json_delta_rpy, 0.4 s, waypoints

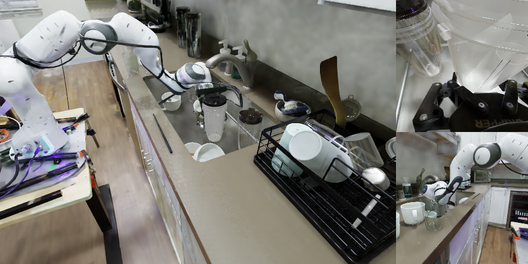R 679 -296 -100, -17 -82 -54, -98 22 -2, 80. Camera 298 -952 499, 33 71 -62, 91 -42 0

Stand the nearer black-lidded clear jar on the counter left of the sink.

{"arm": {"position": {"x": -74.3, "y": 66.2, "z": 49.9}, "rotation": {"roll": 3.0, "pitch": 0.8, "yaw": 9.9}, "grip": 0.46}}
